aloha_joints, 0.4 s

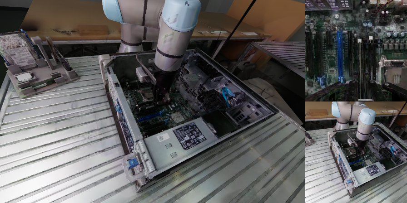R joints 66 -88 134 -137 -90 -114, 409 -34 53, 0 0 -100, -100 0 0, 14. Camera 661 -230 409, -55 38 -74, 42 90 15
[1.156, -1.534, 2.339, -2.383, -1.569, -1.982, 0.15]

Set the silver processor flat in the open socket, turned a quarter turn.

[1.153, -1.670, 2.246, -2.154, -1.569, -1.984, 0.12]
